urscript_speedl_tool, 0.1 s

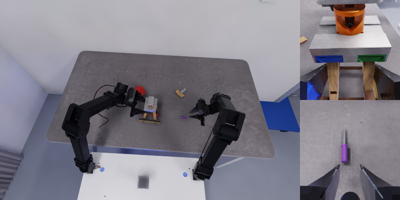R 262 930 435, -69 72 9, 9 -3 100, 27. L -21 848 445, 91 39 -13, -14 1 -99, 61. Camera 973, 0 86 50, 100 0 0

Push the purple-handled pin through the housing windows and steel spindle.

speedl(in_tool([-0.003, -0.011, 0.009, 0.03, 0.00, -0.02]), a=5) # right
rq_move(182) # right
speedl(in_tool([0.000, 0.000, 0.000, 0.00, 0.00, 0.00]), a=5) # left
rq_move(195) # left
